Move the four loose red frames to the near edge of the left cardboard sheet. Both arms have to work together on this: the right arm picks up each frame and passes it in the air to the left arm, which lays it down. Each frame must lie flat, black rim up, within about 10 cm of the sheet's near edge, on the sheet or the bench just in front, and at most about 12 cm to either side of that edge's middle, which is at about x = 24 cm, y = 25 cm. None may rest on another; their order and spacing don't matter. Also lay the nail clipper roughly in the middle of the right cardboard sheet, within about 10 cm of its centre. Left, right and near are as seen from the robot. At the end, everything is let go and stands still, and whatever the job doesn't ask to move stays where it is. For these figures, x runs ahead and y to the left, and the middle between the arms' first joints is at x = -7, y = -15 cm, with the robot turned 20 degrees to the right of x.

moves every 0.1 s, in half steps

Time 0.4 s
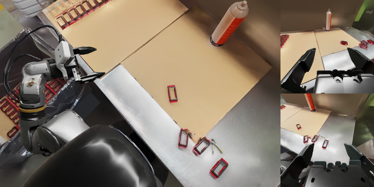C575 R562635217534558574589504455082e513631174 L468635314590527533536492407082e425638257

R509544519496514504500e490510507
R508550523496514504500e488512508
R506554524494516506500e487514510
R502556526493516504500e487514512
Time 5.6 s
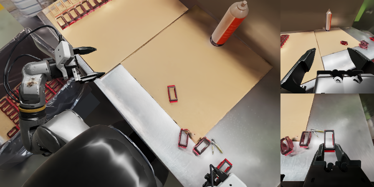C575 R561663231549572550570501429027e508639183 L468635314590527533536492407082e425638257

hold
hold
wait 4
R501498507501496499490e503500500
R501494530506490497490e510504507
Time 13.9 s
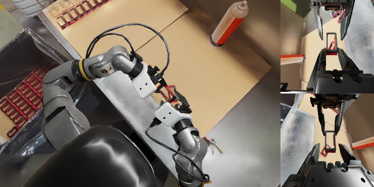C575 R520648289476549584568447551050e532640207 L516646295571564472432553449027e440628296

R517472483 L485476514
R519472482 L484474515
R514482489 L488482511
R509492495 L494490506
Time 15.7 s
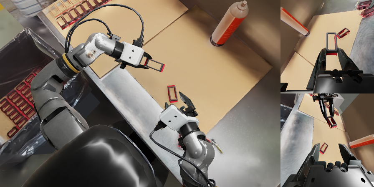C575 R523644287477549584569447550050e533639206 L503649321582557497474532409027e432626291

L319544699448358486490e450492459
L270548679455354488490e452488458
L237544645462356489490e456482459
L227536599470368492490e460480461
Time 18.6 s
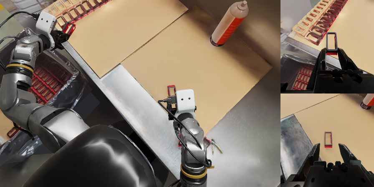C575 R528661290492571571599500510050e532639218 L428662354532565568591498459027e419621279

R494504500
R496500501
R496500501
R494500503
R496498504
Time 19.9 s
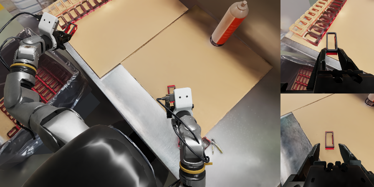C575 R527665292492572569599501511050e531639219 L429664355533565568591498458027e420622281

R498524513500498500500 L503530503
R500524511 L503532500
R500524511 L503532500
R500514508 L501524499
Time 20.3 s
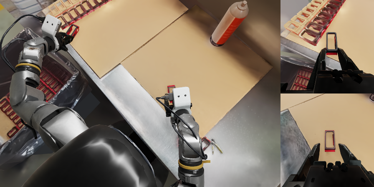C575 R527670294491572569599502512050e531639219 L429669357534565568590499457027e422624282

R500510506501500499487 L501520499
R500508503501500499487 L503518497
R500506503501500499470 L503514497497502500514
R499502501500500500476 L503510497497502500511
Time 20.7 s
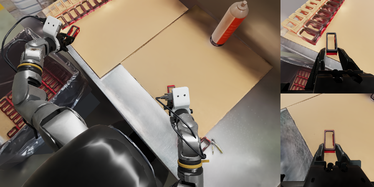C575 R527671294491571570599501512027e531639219 L429670356534565568590498457034e423625283

R499500501500500500488 L503508497497502500507
R500500500500500500488 L504504499
R500500500499500499488 L503504500
hold
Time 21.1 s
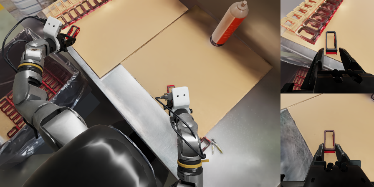C575 R527671295491571569599501512027e531639220 L429671356534566567590498456037e423625283

R500488500 L499490496
R500476500 L497478491
R500466500 L497468491
R501462501 L500464494
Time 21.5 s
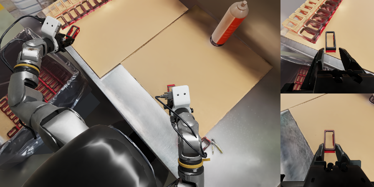C575 R527669294491572569599500512027e531639221 L429669355534567566589499455037e422623282

R501462501 L499462493503498497513
R500462500 L497464491503498497513
R499474501 L502474496502498496507
R499486501 L503486500
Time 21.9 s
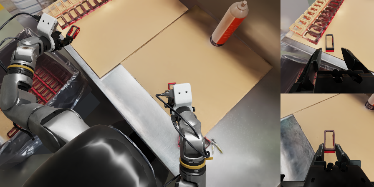C575 R527663294491572569599500512027e532638223 L428663353534566567589499455050e419621279

R501494501 L500494500
R501494501 L499496501
R500494503 L499496501
R500494503 L497496500
R501496501 L497498500
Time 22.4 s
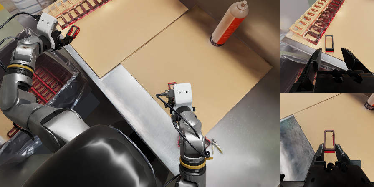C575 R527663294491572569599501512027e532638223 L428663353534565567590498456050e419621279

hold
hold
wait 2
R504496502504498496490e504498496
R513482507513492485490e516494488
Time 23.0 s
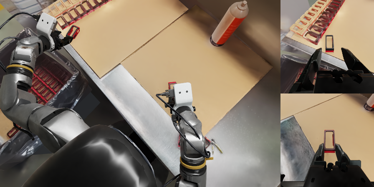C575 R527662295492571570599499513027e533637222 L428663353534565567590498456050e419621279

R517466512523482469490e530486477
R511454512531470457490e540478467
R494446506537458451490e546470459
R472448496535448453490e545464454
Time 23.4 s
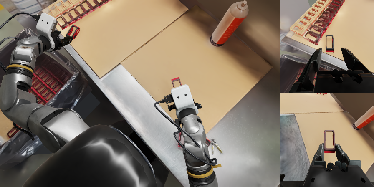C575 R530654296494559580592472528027e540633216 L428663353534565567590498456050e419621279

R451456483531442457490e542460454
R441468473525444465490e535462458
R443480469518452475490e525468465
R458490476510468485490e515478478
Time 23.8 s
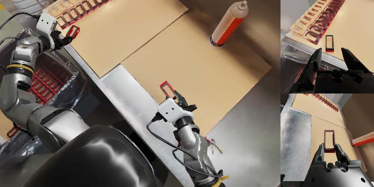C575 R522649291479550584572450548027e546627209 L428663353534565567590498456050e419621279

R478496488504484493490e507490490
R493498496500494497490
R503500500
R506500500
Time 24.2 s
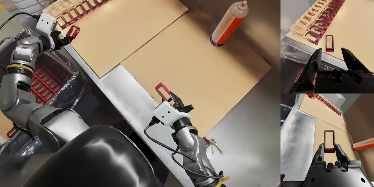C575 R519648290475550583569448551027e547626209 L428663353534565567590498456050e419621279

R507504499
R507502499
R507502499
R506502500
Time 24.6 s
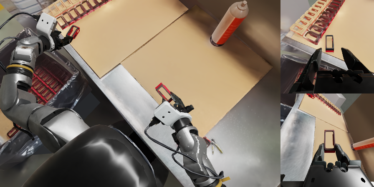C575 R520649290476550583568448551027e547625208 L428663353534565567590498456050e419621279

R504502499
hold
hold
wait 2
L518498502503508500500e503502503
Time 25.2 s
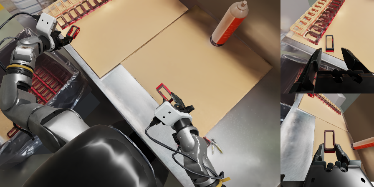C575 R520649290476550583569448551027e547625208 L428663354534565567590498456050e419621279

L568492505507530502500e507506510
L636486501513560505500e516510520
L701476483521590508500e525514529
L746462451531614509500e532514536
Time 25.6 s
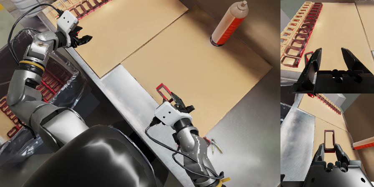C575 R520649290476550583569448551027e547625208 L454659353558559556567504426050e422623283

L764454406539630512500e536512541
L754450361546640514500e540508542
L720454322551644515500e543504542
L672464304555640517500e541500541
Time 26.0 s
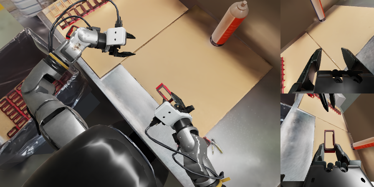C575 R520649290476550583569448551027e547625208 L498648330584553508489532406050e429624290

L618476305553628518500e540496536
L571488328549608517500e533494529
L536496367541584511500e526492522
L516502416528554506500e517494515
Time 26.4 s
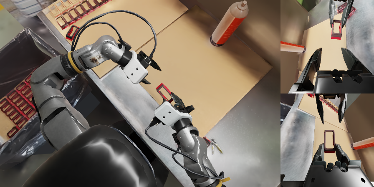C575 R520649290476550583569448551027e547625208 L511645302574562474437551441050e435623295

L505502459514528503500e510498507
L503500486506510503500
L504496496
L504496499
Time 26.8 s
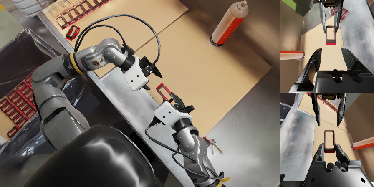C575 R520649290476550583569448551027e547625208 L511646299571564470432551448050e436623296

L503496500
L504496502
L503498500
hold
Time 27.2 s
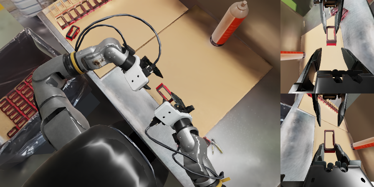C575 R520649290476550583569448551027e547625208 L511645299571564471431552449050e436623296

hold
hold
L507502493
L513506488
L519506482
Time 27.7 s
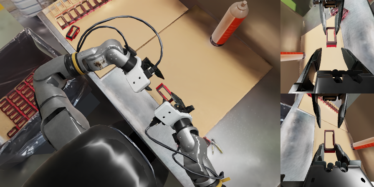C575 R520649290476550583569448551028e547625208 L512646298570565471431552449050e436623296

L517508481
L512506486
L510506488
L512506486
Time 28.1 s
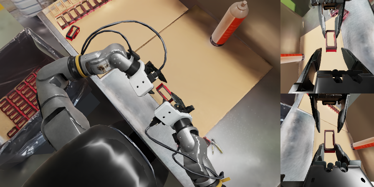C575 R520649290476550583569448551028e547625208 L514647295570565471431552449050e438625297

L513504485
L510504488499500499487
L510504490500500497487
L507502493500500497470
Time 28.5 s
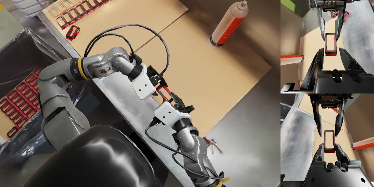C575 R520649290476550583569448551028e547625208 L516648294570565471431552449038e439626297

L504500496500500500476
L502500496500502500487
L502500496500502500488
L502500496500502500488
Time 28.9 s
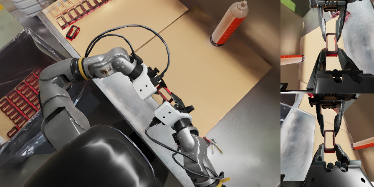C575 R520649290476550583569448551028e547625208 L516648294571565472432552449027e439626297

R501498501501502499524
R501498501500500500524 L500498497
R504490493500500500515 L496488504
R509482486 L491478511
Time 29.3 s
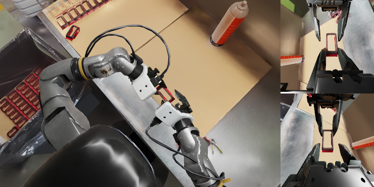C575 R521648290477550584568447550050e547625208 L516647294570565471431552450027e439625297

R512474483 L487472515
R510476485 L485470517
R506484489 L490482512
R500494494 L494492508
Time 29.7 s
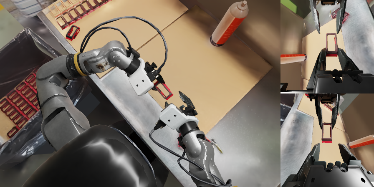C575 R523644287477549584568447550050e548623205 L514643296570565471431553451027e438623298

L498498504
L498500504
L498500504
hold
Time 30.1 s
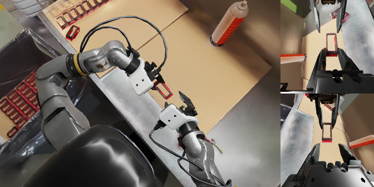C575 R523644287477549584568447550050e548623205 L514643296570565471431553450027e438623298

hold
hold
hold
hold
L498500507494492497490e496502496
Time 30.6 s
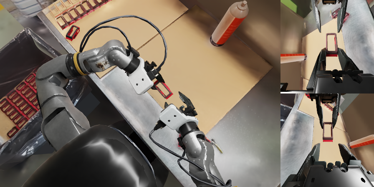C575 R523644287477550584569447550050e548623205 L514643296571565471431553450027e438623298

L498498530482474492490e488506490
L494498566466448488490e478512480
L479500608452420482490e470516471
L447512647444396479490e459516459
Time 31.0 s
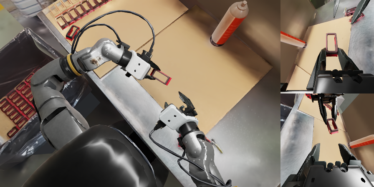C575 R523644287477550584569447550050e548623205 L510645309582555485458541419027e433625293

L401526674443376480490e452510449
L348540683445362483490e448504445
L295550670451358489490e448496439
L257552639456360495490e451488439
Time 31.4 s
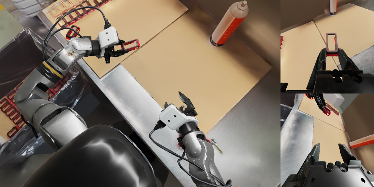C575 R523644287477550584569447550050e548623205 L487654335579553531528513405027e424626284

L246544598466370499490e456482445
L260532555472388502490e463478450
L303518525480414502490e471480461
L370508508489444503490e482486475
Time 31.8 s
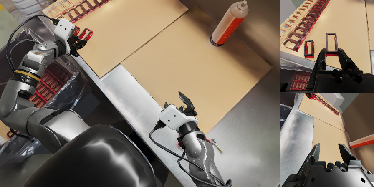C575 R523644287477550584569447550050e548623205 L445661348542564565584499446027e417622275

L438502501496472501490e492494488
L476502498499490501490
L489502497
L492504497
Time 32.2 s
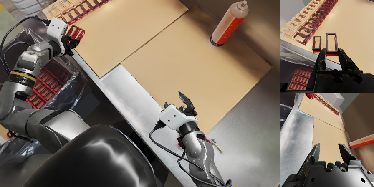C575 R523644287477550584569447550050e548623205 L438661348535564568589498455027e417621273

L492504497
L492504497
L493502496
L496500498
hold
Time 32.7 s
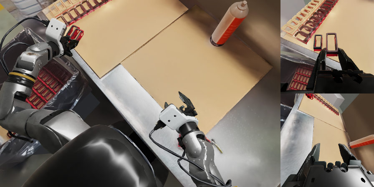C575 R523644287477550584569447550050e548623205 L437661348534565568590499456027e416621273

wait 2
R499500499e500498497
R492506491500500506500e502494493
R486512483500500511500e505488485
R477518473497502520500e506482478
